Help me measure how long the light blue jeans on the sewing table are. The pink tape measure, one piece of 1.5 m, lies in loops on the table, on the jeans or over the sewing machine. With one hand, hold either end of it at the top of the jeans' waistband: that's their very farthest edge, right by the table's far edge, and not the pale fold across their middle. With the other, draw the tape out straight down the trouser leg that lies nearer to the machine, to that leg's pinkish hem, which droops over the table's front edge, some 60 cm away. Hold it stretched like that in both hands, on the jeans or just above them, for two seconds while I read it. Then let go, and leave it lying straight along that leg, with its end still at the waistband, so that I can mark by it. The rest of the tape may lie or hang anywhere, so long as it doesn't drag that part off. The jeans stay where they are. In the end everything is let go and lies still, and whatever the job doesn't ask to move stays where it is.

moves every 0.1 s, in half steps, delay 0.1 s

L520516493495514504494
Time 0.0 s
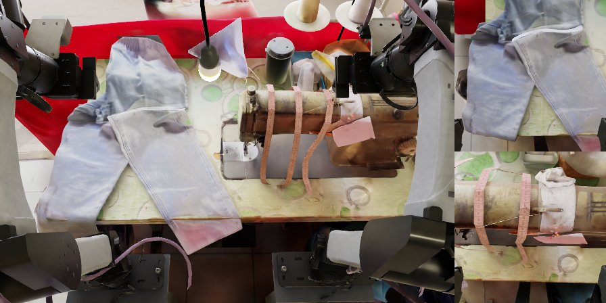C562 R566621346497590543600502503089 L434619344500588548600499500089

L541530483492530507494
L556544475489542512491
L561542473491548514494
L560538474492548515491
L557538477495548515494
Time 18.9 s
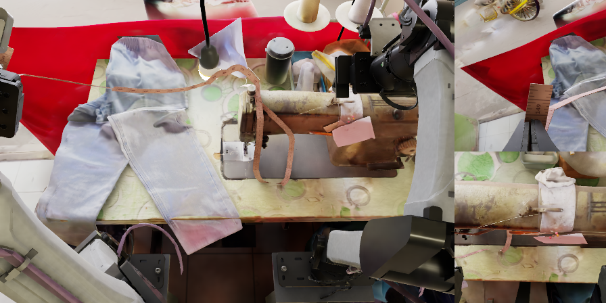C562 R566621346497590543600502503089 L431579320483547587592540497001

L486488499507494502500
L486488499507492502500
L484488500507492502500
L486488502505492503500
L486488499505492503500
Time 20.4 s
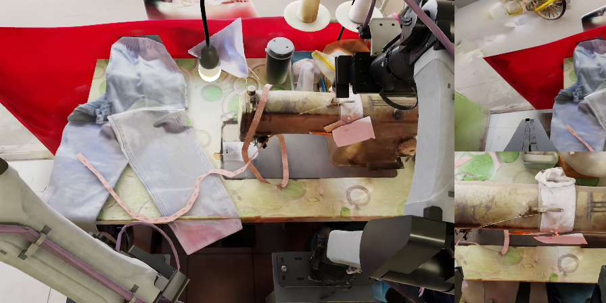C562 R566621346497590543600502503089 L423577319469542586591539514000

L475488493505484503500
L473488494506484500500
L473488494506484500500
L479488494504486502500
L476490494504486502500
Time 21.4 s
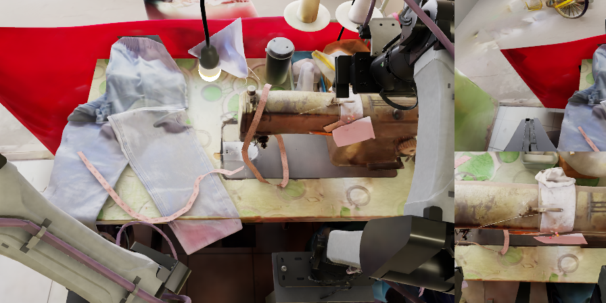C562 R566621346497590543600502503089 L416576318458539582588538528000

L479488494505486503500
L479488494505486503500
L476488494505484503500
L475486493505484503500
L475486493507484502500
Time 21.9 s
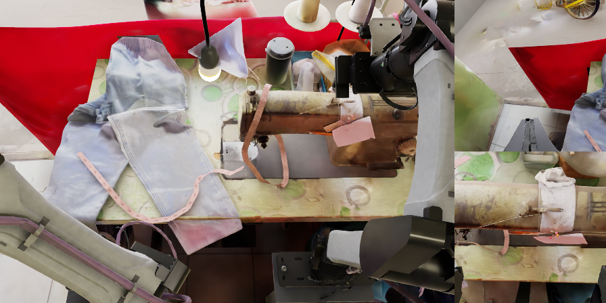C562 R566621346497590543600502503089 L412576318453538580587537533000

L473486494507484502500
L472488492507482502500
L473488494505484503500
L479488494504486502500
L488488495503490503500
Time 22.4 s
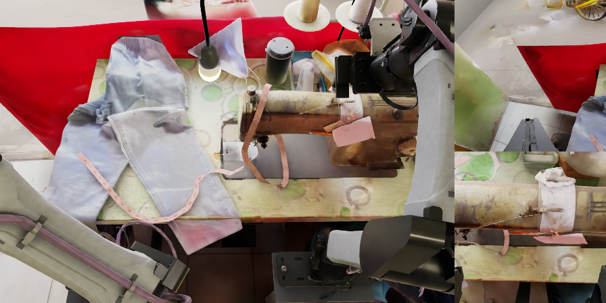C562 R566621346497590543600502503089 L409575317448536578584536539000

L489490496503492503500
L492490497503494503500
L493488498503496503500
L496490498
L497492500
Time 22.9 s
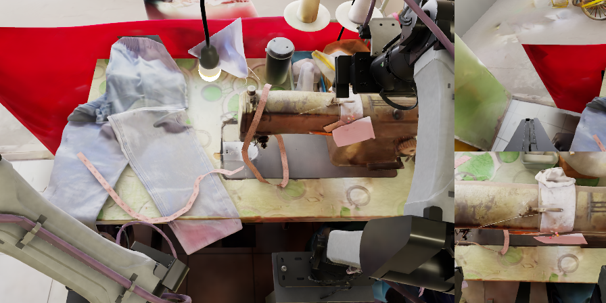C562 R566621346497590543600502503089 L408575317446536576583537542000

L499492498
L502492499
L503494500
hold
hold
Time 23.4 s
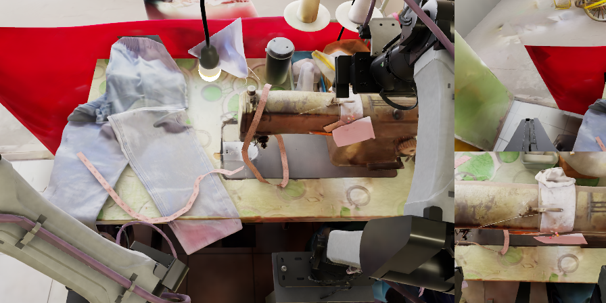C562 R566621346497590543600502503089 L408574317445535576582537543000

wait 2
L504530507498498494514
L506560513495494488506
L506584516491490484500
L499588511490484482500
L491584508491478484500
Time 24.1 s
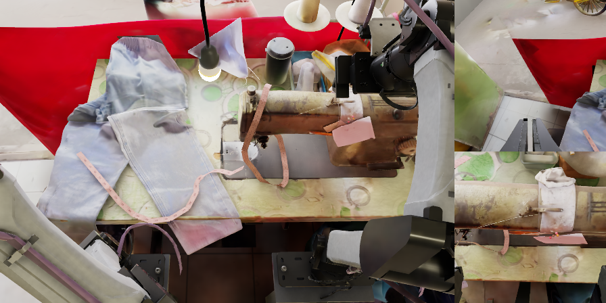C562 R566621346497590543600502503089 L411585321450542576586532539003

L488582505493476485500
L491584505493476485505
L492582507493478485505
L492580507493478485505
L492582509493478485505
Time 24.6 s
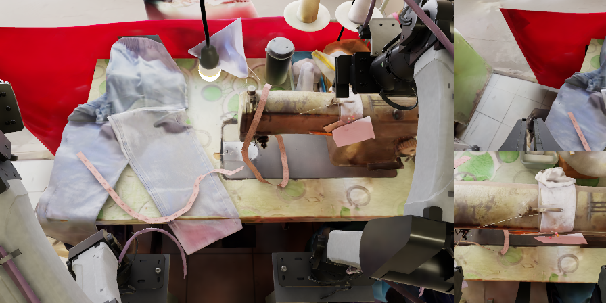C562 R566621346497590543600502503089 L412602325451554568587525543005

L495584510491480484500
L497582508493480485500
L498582510493480485500
L498586513491482484500
L498586513491482484500
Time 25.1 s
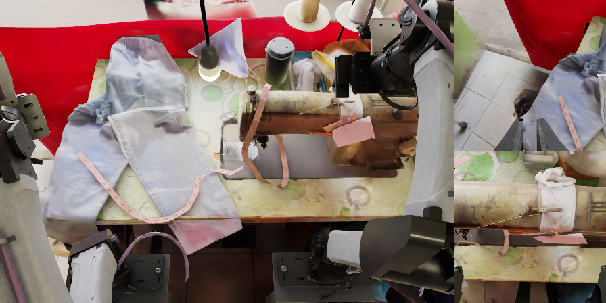C562 R566621346497590543600502503089 L413619328452564560586519548008

L498590513491482484500
L500590516491484484500
L502586514491484484500
L500586516491484484506
L503588516491484484506
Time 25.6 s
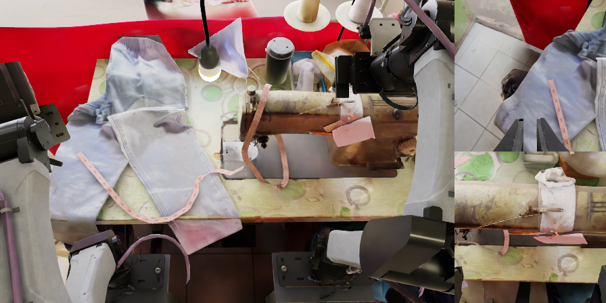C562 R566621346497590543600502503089 L414637332456574551584513553011

L503590513491486484500
L505586512491486484500
L505588514491486484500
L506588516491488484500
L507592515493488482506
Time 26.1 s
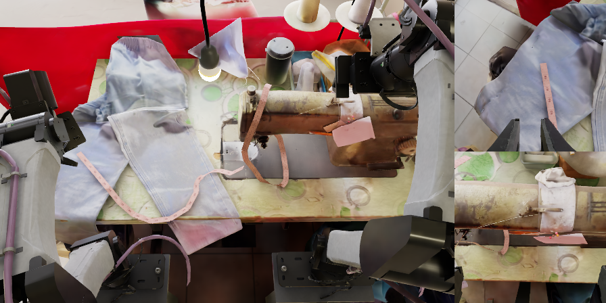C562 R566621346497590543600502503089 L415654336462582542581508559013

L507590515491488481506
L510586515491488481500
L510588515493490482500
L509590513494490484500
L508582509495492486500
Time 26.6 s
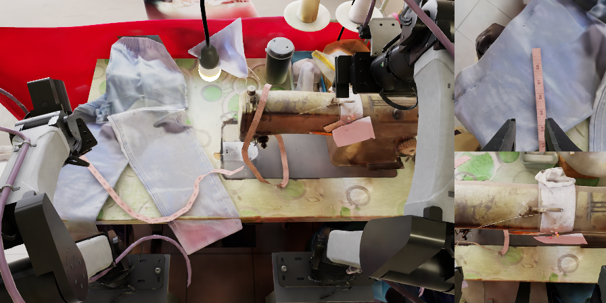C562 R566621346497590543600502503089 L416671340468588534577504564019

L504580510495492488500
L499574508498494491500
L498570507498494494500
L500550500499496496500
L499540498499496496500
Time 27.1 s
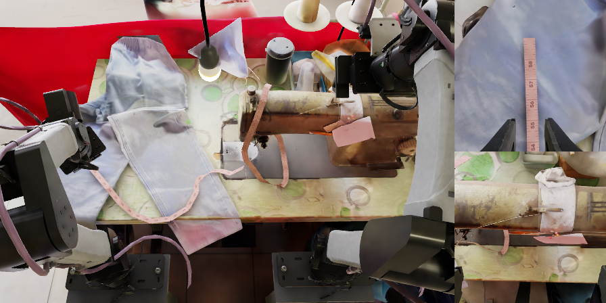C562 R566621346497590543600502503089 L416685343471591531575501567019

L499536496
L501542492493496495500
L501542486493496495500
L501536483493496495500
L501532483493498495500
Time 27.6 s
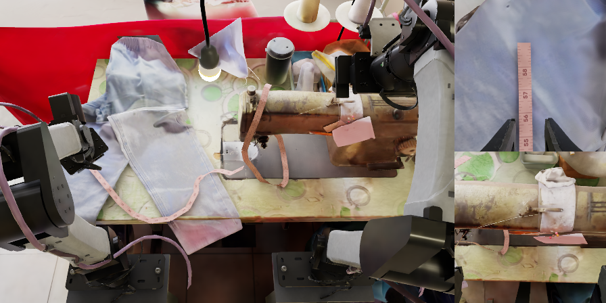C562 R566621346497590543600502503089 L415689346471590532574500568019

L500532482493498495500
L501534480490498495500
L500532479492496497500
L500526476492496497500
L500520476492498497500
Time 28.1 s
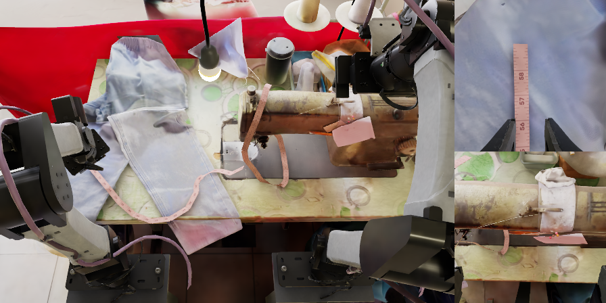C562 R566621346497590543600502503089 L415692347472590532573499568019

L502518475492498497500
L500518473492498497500
L502518472490498495500
L503518470489498496500
L505516475489498496500
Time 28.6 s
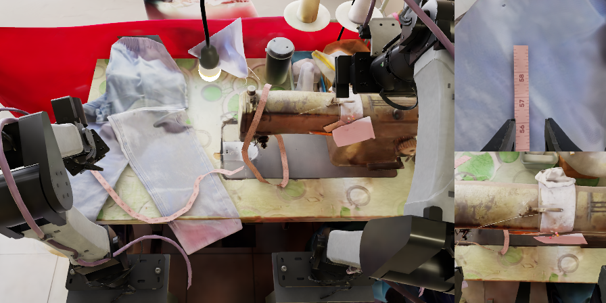C562 R566621346497590543600502503089 L415693346472590532573499568019

L504512480492500497500
L502508485493500498500
L502504490
L502502496
hold
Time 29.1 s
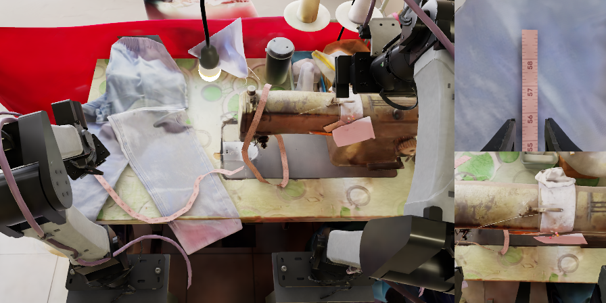C562 R566621346497590543600502503089 L415695343473592528573500569019

hold
hold
L498510501
L497520500
L496524501
L493520504
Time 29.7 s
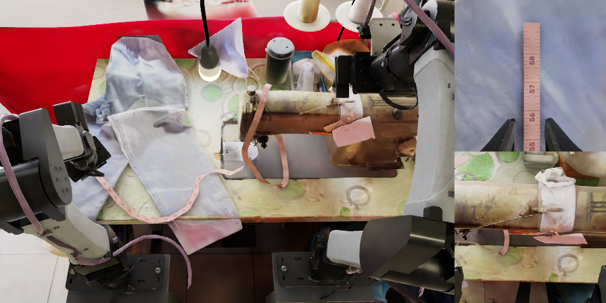C562 R566621346497590543600502503089 L416698342474593525573502569019

L491510511508502503500
L492508512508502503500
L495510512507502502500
L495512512507502502500
L495512512507502502500
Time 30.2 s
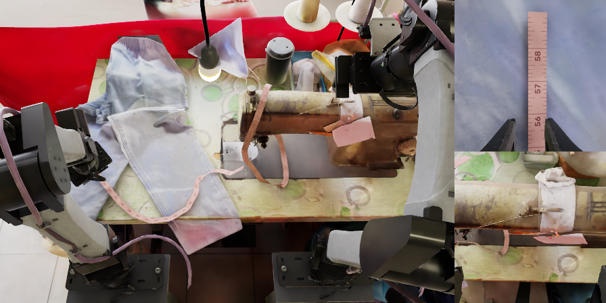C562 R566621346497590543600502503089 L415701342473593526573501569019

L496506511507502502500
L495498512507502502500
L495494512505500503500
L496494511
L496496511
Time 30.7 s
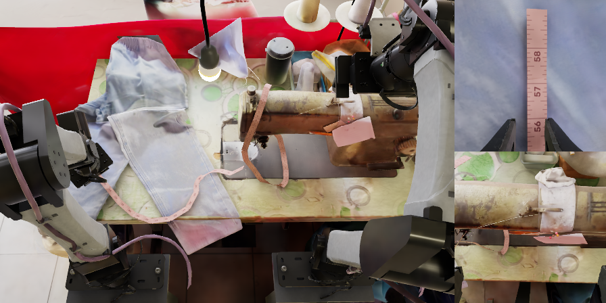C562 R566621346497590543600502503089 L415702342473592527573501569019

L495496510
L497496508
L498498504
hold
L498504501
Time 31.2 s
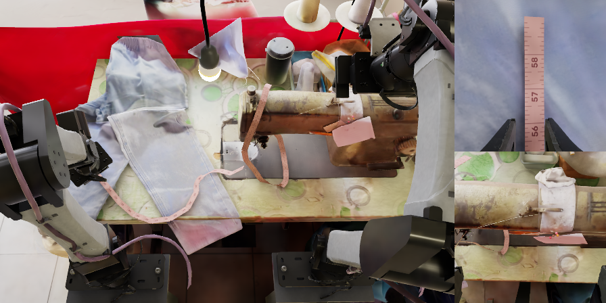C562 R566621346497590543600502503089 L415702343473592529573500569019

L498510501
L498516501
L500518500
L500518500
L499518498
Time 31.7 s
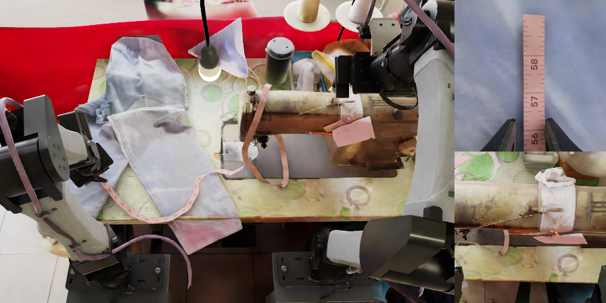C562 R566621346497590543600502503089 L415705343473592528573500569019

L500518497
L500518497
L500500500
L500500500500500500500
hold
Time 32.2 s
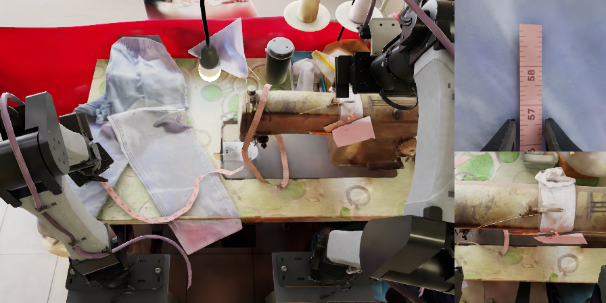C562 R566621346497590543600502503089 L414705345471591531573500569019

hold
L503502497499500498490
L502504499499500498490
L500504497499500498495
L502504499
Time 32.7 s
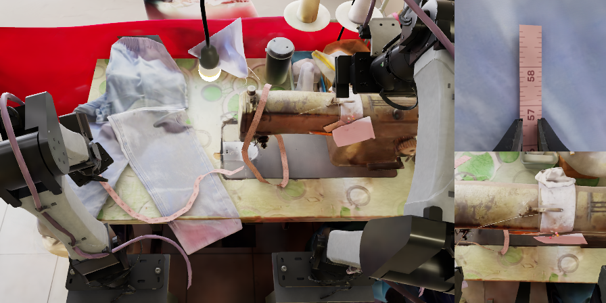C562 R566621346497590543600502503089 L414705345471591531573500569009

L503504497
L503504497
L500512500
L498514501
L498514501
L502514499
L503514495
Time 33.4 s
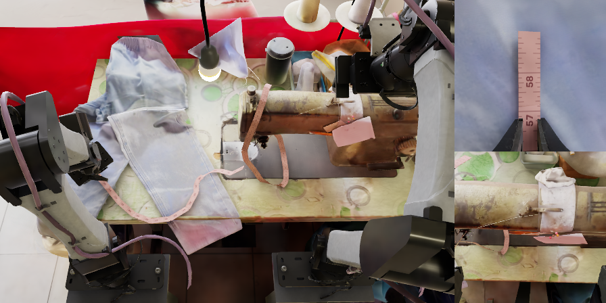C562 R566621346497590543600502503089 L413705346470590532572499569009

L505512493
L505510493
L505510493
L505512493
L505512493
L505510493
L505510493
L505510493
L505510493
L505510493
L505510493495500497491
L505510493495500497491
L506512489495500497500
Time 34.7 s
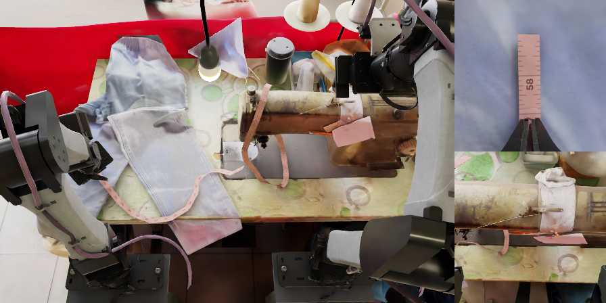C562 R566621346497590543600502503089 L413705346470590532572500569001

L508512491496502495500
L508512491496502495500
L508510491496502495499
L508510491496502495499
L508512491496502495499
L508514491496502495499
L506514492496502495499
L500500500500500500499
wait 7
R474510488497488497490 L500480500
R446518478495474494490 L500460500
R444520475495474494494 L500456500
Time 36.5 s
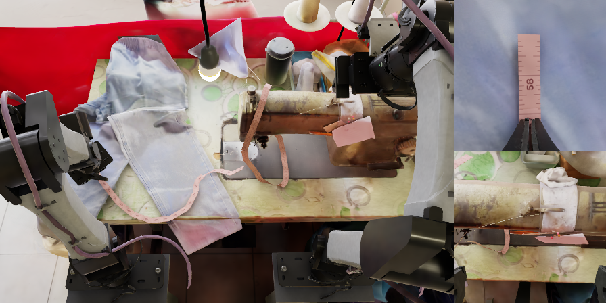C562 R563622346495591542600502508080 L413705345470590531572500569001

R441520469495470491490 L490444506
R441522466494468490490 L480440507503498500499
R448522471494472490495 L480450504
R446524468491472489490 L463448503503494500499
R443526465491470489490 L449448505502492499499
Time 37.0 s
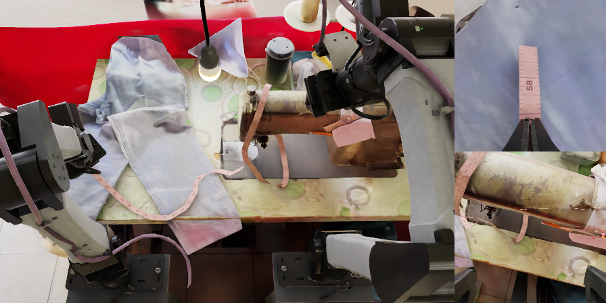C562 R550626341491592537596498528067 L410696346469590531571500571001

R453524467491474489494 L451454505503492497499
R450524464491472489490 L444448509504492499499
R446526462492470488490 L441448509504492499499
R451524465494474490494 L448452508504494499499
R451526465492474491489 L443450510506492500499
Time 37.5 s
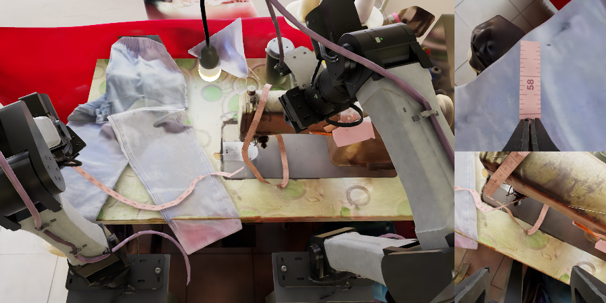C562 R535631335487595529586496551052 L397689348466589529564499577001

R448526468492474488490 L440452507504492499499
R455524473494478490495 L447458506504494499499
R449532475491476489490 L441458509504492499499
R448540479489474488490 L441464506502492496499
R454536484491478489494 L450470504500494494499
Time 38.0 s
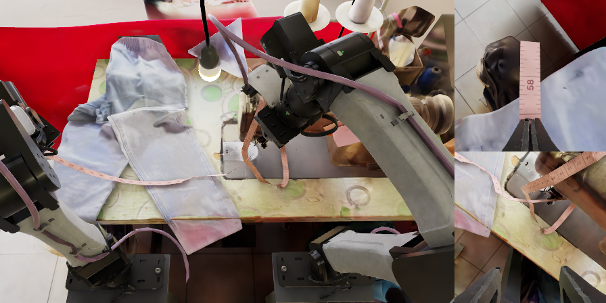C562 R525635330487596524574494567033 L385681349464588530558497581001

R448542487491474489490 L443464505502492496499
R443544489492472491490 L442462503502492496499
R450540491495474491494 L450466504500494497499
R446548496494474490500 L444464503502492499499
R445552500495474491500 L443462505502492496499
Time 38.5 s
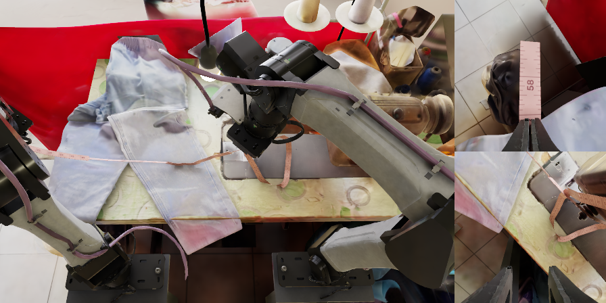C562 R513642327488598516561495579023 L373675351462588528552495585001

R450548501495476491500 L447468503502492496499
R450554504495476491500 L444464503503490497499
R450558509495474491500 L446464502502490496499
R450558509495476491500 L447466503502492496499
R451564514495476491500 L443464502503490497499
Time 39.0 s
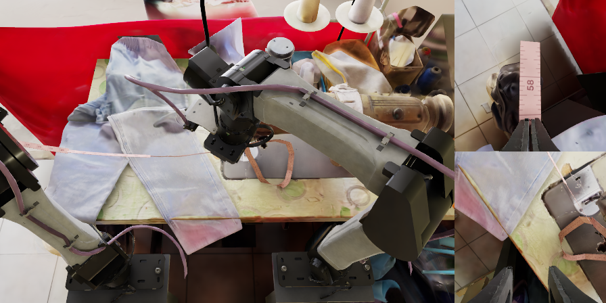C562 R503652328492599510548495588023 L360668353460588527546494589001

R449564518496474493500 L446466499503490497499
R449562521498474494500 L448466501502490496499
R446566523498474494500 L446464502505490496499
R443562526496474495500 L445464500505488496499
R440560528497472497500 L446466499503488495499
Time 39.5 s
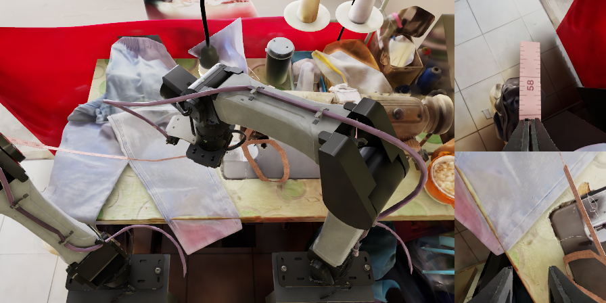C562 R494666332497600505535497594023 L349661354458587525540493591001

R439560527496472495500 L448468501503488495499
R440562523496472495500 L452470499503488495499
R445558519496474495500 L460474497503488495499
R461542510495480497500 L475482495502492493499
R470536508495482497500 L489490494502494493499
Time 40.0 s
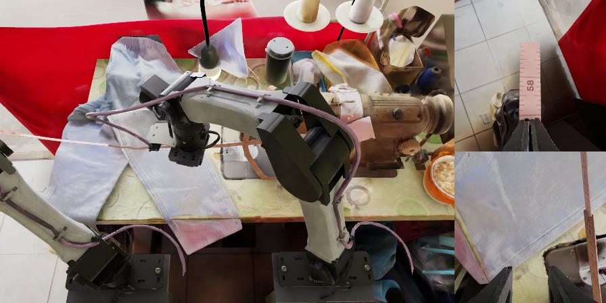C562 R483679337499600503521498598023 L338656355456587524534492594001

R471530507495484497500 L499496493500496494499
R473532505495484497500 L502498496
R476532500495484497500 L499496498
R483526496493486495500 L497494500
R483520496495488497500 L496494501
